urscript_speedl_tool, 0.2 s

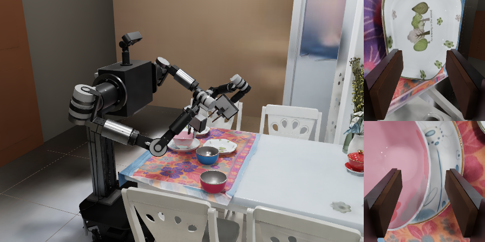R 56 725 1761, -9 92 39, 68 34 -65, 33. L 188 709 1991, -66 71 24, -67 -70 24, 33. Camera 836, 0 34 94, 100 0 0

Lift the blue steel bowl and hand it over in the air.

speedl(in_tool([0.012, -0.025, -0.060, 0.00, 0.01, -0.01]), a=5) # right
rq_move(143) # right
speedl(in_tool([0.000, 0.000, 0.000, 0.00, 0.00, 0.00]), a=5) # left
rq_move(141) # left
